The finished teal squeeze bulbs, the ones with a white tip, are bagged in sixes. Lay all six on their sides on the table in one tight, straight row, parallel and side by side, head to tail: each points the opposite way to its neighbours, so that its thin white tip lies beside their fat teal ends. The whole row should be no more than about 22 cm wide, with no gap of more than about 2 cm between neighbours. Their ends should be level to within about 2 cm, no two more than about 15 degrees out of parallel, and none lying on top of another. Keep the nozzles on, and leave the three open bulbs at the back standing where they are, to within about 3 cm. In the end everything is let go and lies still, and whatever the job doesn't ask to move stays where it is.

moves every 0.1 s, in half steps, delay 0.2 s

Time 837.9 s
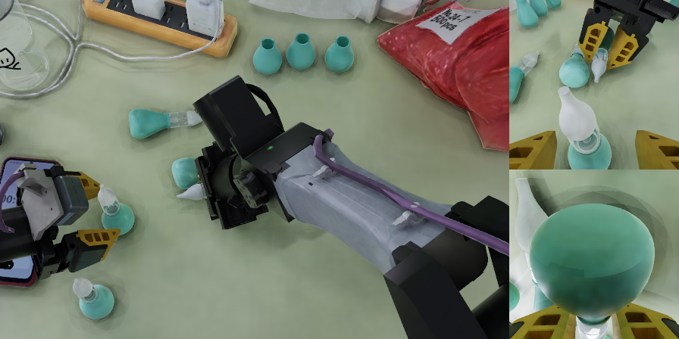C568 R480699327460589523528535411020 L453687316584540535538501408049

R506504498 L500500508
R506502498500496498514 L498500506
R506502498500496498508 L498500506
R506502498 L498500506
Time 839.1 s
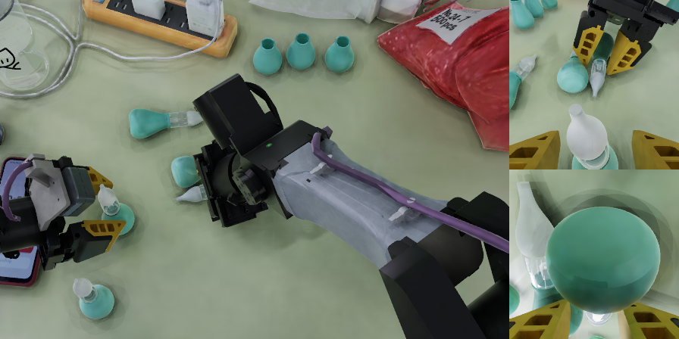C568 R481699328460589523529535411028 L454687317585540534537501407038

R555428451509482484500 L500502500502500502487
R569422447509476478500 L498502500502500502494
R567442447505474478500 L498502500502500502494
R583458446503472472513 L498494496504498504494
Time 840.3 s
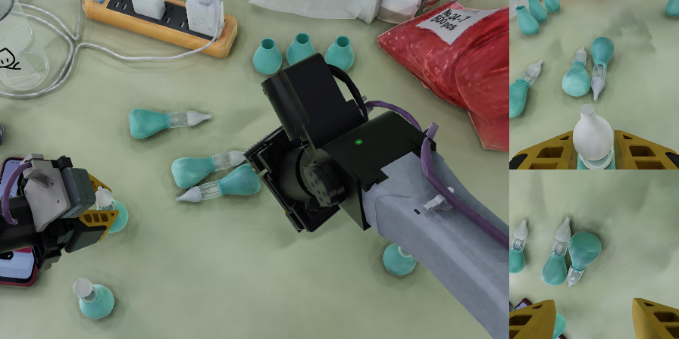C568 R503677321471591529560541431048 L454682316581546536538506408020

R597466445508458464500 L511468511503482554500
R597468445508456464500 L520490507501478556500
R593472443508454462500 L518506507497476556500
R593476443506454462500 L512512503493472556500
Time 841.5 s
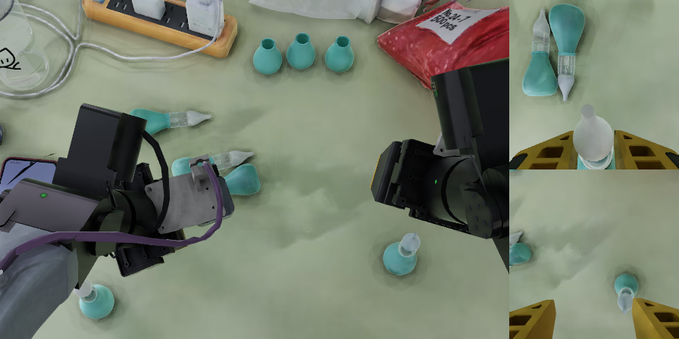C568 R540658312491591541597518482048 L473682310527592529532520407020

R546462454505460480500 L485496515508476546500
R548456454507460482500 L489494513508476548500
R540458460507468488500 L491492518508480542500
R536460464506474490500 L497492514508480544500
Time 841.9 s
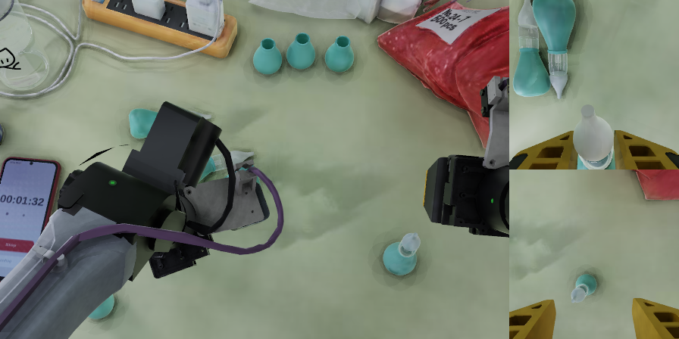C568 R551653309496590544600506496048 L476683309507596527531524408020

R528466467504478492500 L495490512508480550500
R521474477504486494500 L507494514507480556500
R517478485506492496500 L515498513507482558500
R501482486506492500500 L505512520507482558500
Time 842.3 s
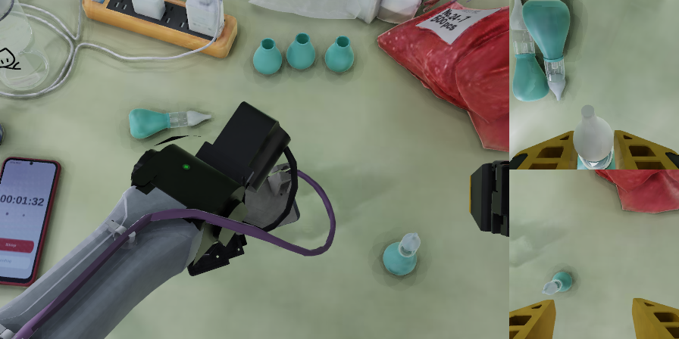C568 R560649308500588547600500501048 L483684310488596526528528408020

R493484486506492502500 L491518528507484554500
R491484486506494502500 L477512527510486545500
R487484487506494502500 L467508526510488535500
R487484485506494504500 L465502528511488527500
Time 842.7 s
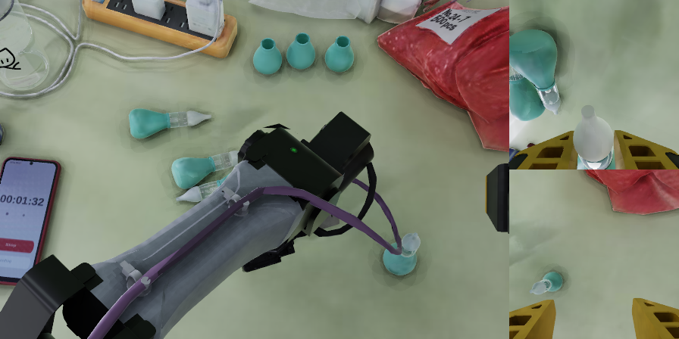C568 R561648308501588547600498502048 L489690311468592522525530408020

R489484487506494504500 L468502532509490522500
R489484487506494504500 L470506533509492520500
R487484487504494504500 L471506529507494518500
R489484487504494504500 L469498524509494516500
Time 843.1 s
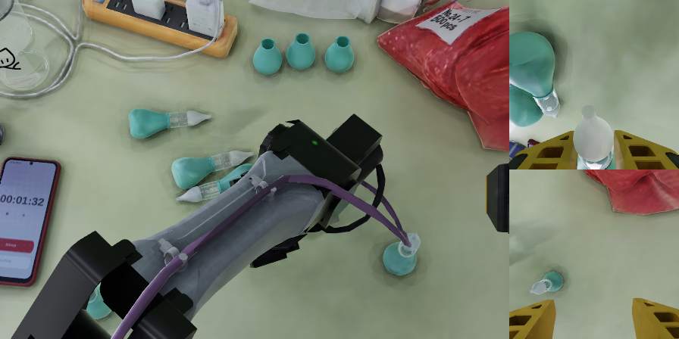C568 R561648308501588547600498502048 L489693313463591520526531408020

R489484487504494502500 L473494527511494515500
R487486485504494504500 L479494529511494513500
R487488485504494504500 L482498531511496511500
R489488485504494504500 L483500529511496511500
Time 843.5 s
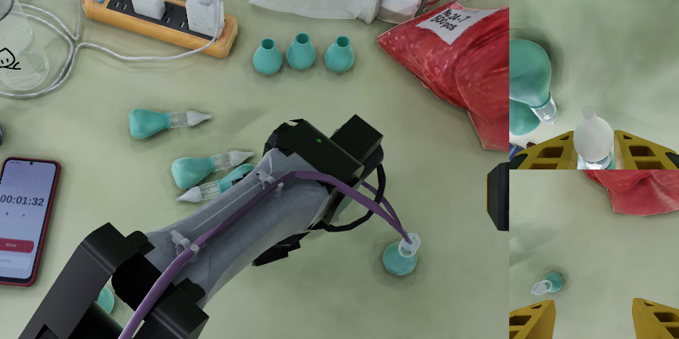C568 R561648308501588548600498502048 L489694314462590520526531408019

R487488485504494504500 L479498527511496511500
R487488485504494504500 L479494527511496511500
R487488485504494504500 L479492527511496511500
R487488485504494504500 L479494527511496511500
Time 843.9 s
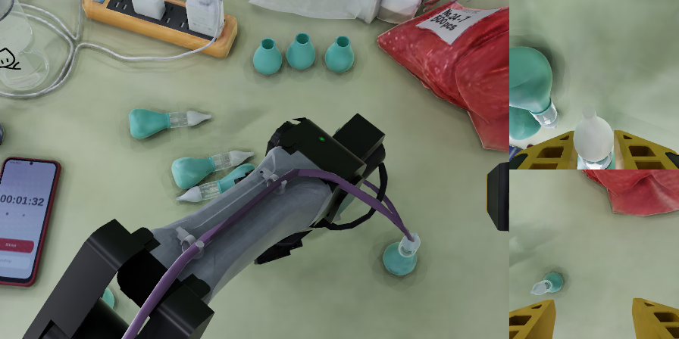C568 R561648308501588548600498502048 L490695314462590519526530408019

R487488485504494504500 L479494527511496511500
R489490485502494502500 L479494525511496511500
R493496488 L479492525511496511500
R494502492 L479492525511496511500
R496504494 L479492527511496511500
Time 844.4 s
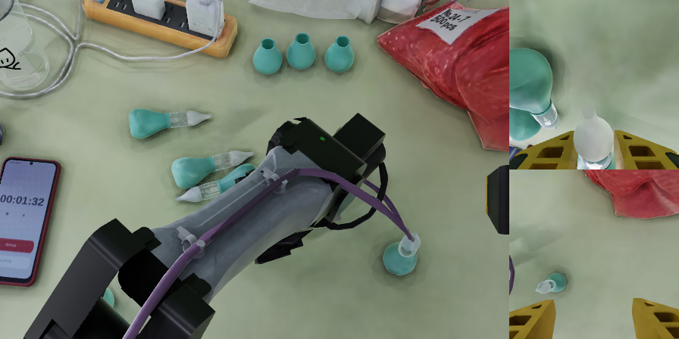C568 R560646307499587550600499503048 L490695314462590519526530408019

R496502496 L479492525511496511500
R498502496 L477492525511496511500
R498502496 L477492525511496511500
R498502496 L477492525511496511500
R498502496 L477492525511496511500
R498502496 L477492525511496511500
R498502496 L477492525511496511500
R498502496 L479494523511496511500
R498502496 L485494517510498508500
R498502498 L491496512508498506500
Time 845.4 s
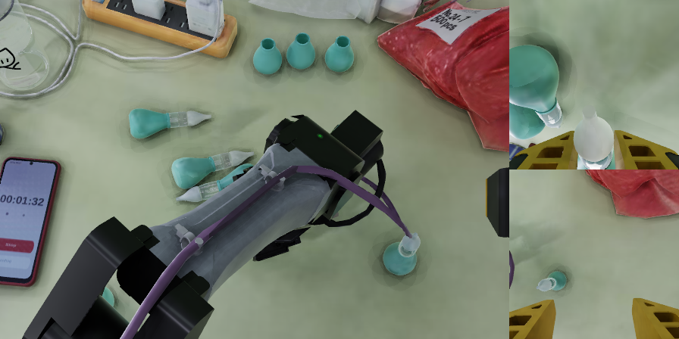C568 R560646306499587550600499504048 L488694316460589521526533409019

L496496508506500504500
L496496508
L498496508
L498496506
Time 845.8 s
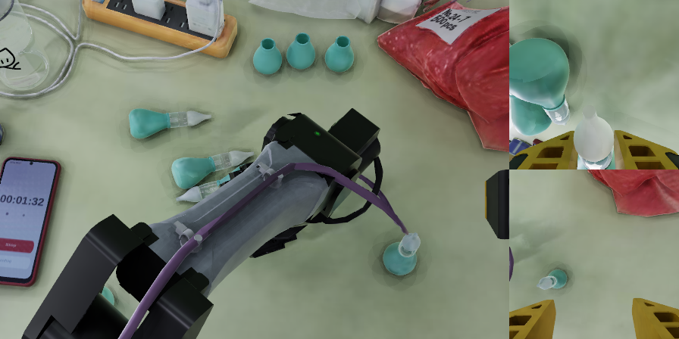C568 R560646306498587549600499504048 L487694316458588522526534410019

L498496506
L498498506
L498498506
L496498506
L498498506
L498498506
L498498506
L498506508502496502500
L496514510502494502500
L495520518502492502500
L493520522502490502500
L497516524504490500500
